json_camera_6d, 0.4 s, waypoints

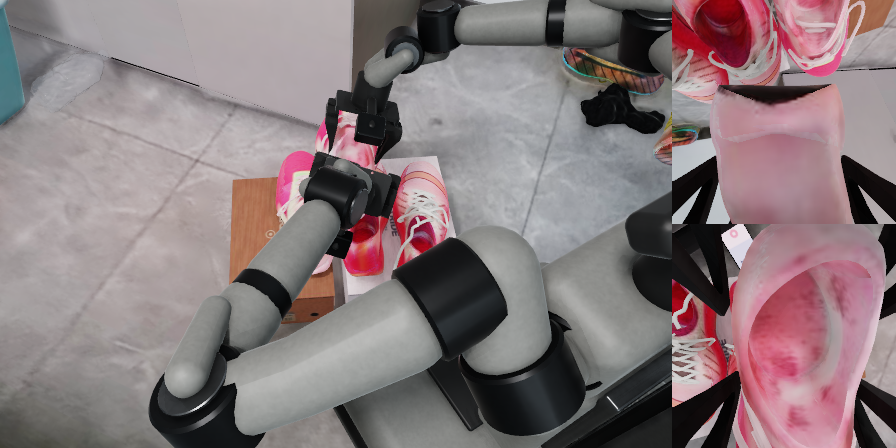R 31 -122 935, -23 78 58, -97 -19 -13, 78. L 25 -72 905, -1 -20 98, -96 -29 -6, 90. Camera 1077, 0 -55 -83
{"right": {"position": [0.031, -0.122, 0.935], "rotation": [-0.012, 0.596, -0.803, -0.973, -0.191, -0.127], "gripper": 0.078}, "left": {"position": [0.025, -0.072, 0.905], "rotation": [-0.294, 0.937, 0.190, -0.956, -0.286, -0.065], "gripper": 0.090}}

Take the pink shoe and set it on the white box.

{"right": {"position": [0.036, -0.160, 0.962], "rotation": [-0.009, 0.598, -0.802, -0.973, -0.190, -0.131], "gripper": 0.055}, "left": {"position": [0.025, -0.049, 0.886], "rotation": [-0.285, 0.941, 0.185, -0.959, -0.278, -0.061], "gripper": 0.090}}
